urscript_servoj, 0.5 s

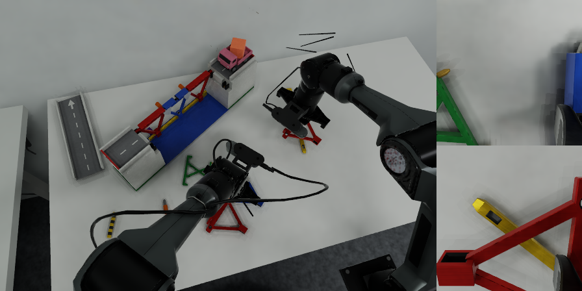R joints 8 123 -93 -1 63 -115, 425 -248 53, -1 0 -100, 84 54 -1, 18. L joints -49 120 -81 3 38 -3, 304 -44 16, 17 -18 -97, -75 -66 -1, 18. Camera 98 54 740, 41 -11 -90, -26 -97 0
servoj([0.1316, 2.1410, -1.6268, -0.0123, 1.1035, -2.0060]) # right
rq_move(210) # right
servoj([-0.8577, 2.0981, -1.4138, 0.0497, 0.6694, -0.0462]) # left
rq_move(210) # left

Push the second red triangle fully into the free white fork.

rq_move(245) # right
servoj([-0.8558, 2.1562, -1.5273, 0.0048, 0.7331, 0.0619]) # left
rq_move(245) # left
